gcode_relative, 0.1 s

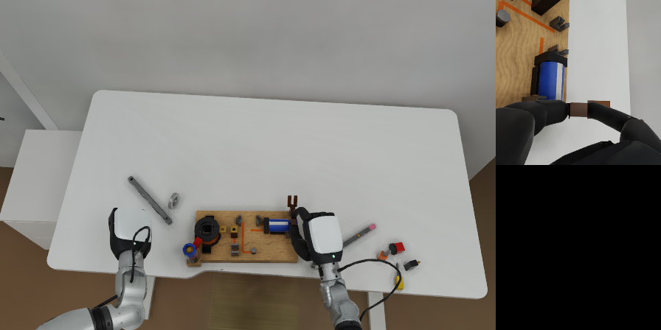R 387 -152 108, 66 49 -58, 66 1 75, 17, tips -11 95 189, -10 128 191, -17 98 120, -37 101 116, -58 103 121. L 335 250 168, 34 36 -87, 94 -17 29, 49, tips -6 71 201, -4 135 206, 5 92 124, 26 97 121, 46 101 126. Camera -3 -30 1193, 45 0 -89, 0 -100 0

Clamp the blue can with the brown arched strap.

T1 G91 G1 X-1.8 Y-0.3 Z-1.4 A0.0 B0.0 C0.0 S0.0
T2 G91 G1 X0.0 Y0.0 Z0.0 A0.0 B0.0 C0.0 S53.2
